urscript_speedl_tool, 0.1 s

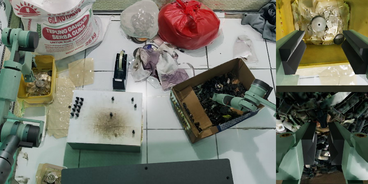R 370 1315 534, -4 90 44, -95 -16 25, 13. L -446 1193 606, -7 99 11, -3 -11 99, 45. Camera 1355, 0 92 40, 100 0 0

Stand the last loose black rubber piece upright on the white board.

speedl(in_tool([-0.005, -0.005, 0.007, -0.15, 0.05, -0.26]), a=5) # right
rq_move(210) # right
speedl(in_tool([0.000, 0.000, 0.000, 0.00, 0.00, 0.00]), a=5) # left
rq_move(98) # left
